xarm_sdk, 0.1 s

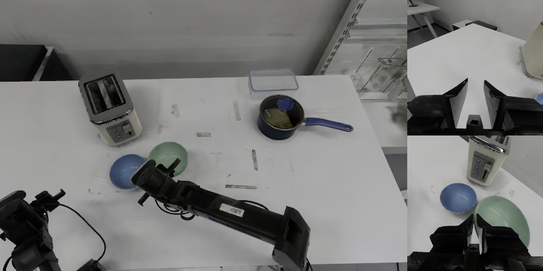R 297 136 126, 62 42 -66, 70 -68 22, 4. L 204 464 160, 61 55 -58, 67 -74 0, 34. Camera -1 -21 862, 51 -1 -86, -2 -100 0
right.set_servo_cartesian([296.8, 135.7, 126.2, 161.6, -46.0, 59.2])
right.set_gripper_position(43)
left.set_servo_cartesian([203.6, 464.4, 159.6, -179.9, -54.6, 41.9])
left.set_gripper_position(333)

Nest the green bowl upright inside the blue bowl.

right.set_servo_cartesian([293.4, 164.3, 131.3, 161.5, -46.3, 63.5])
right.set_gripper_position(0)
left.set_servo_cartesian([203.7, 464.4, 159.8, -180.0, -54.7, 41.9])
left.set_gripper_position(350)
